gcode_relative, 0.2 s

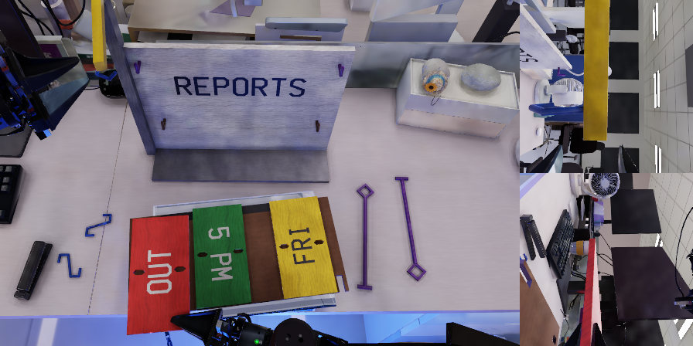R 156 85 187, 36 93 1, -1 -1 100, 5. L 435 185 448, 46 -89 -1, 2 0 100, 36. Camera 6 -6 899, 49 -7 -87, -10 -99 3

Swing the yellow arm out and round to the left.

T1 G91 G1 X0.0 Y0.0 Z0.0 A0.0 B0.0 C0.0 S0.0
T2 G91 G1 X-11.9 Y-7.1 Z-1.9 A-0.4 B0.3 C14.1 S35.8
